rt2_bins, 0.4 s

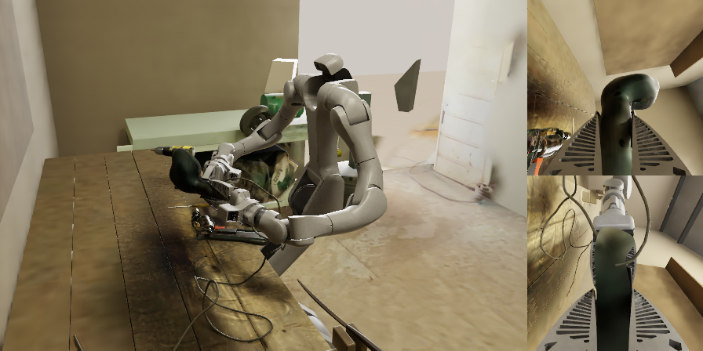R 209 107 245, 36 93 6, -16 0 99, 59. L 197 140 243, 48 -87 8, -19 -1 98, 52. Base. Camera 422 1593 829, -25 -90 -34, -96 27 0

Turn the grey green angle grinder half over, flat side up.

0 128 128 127 128 128 128 217 129 128 128 128 128 128 215 128 128 128
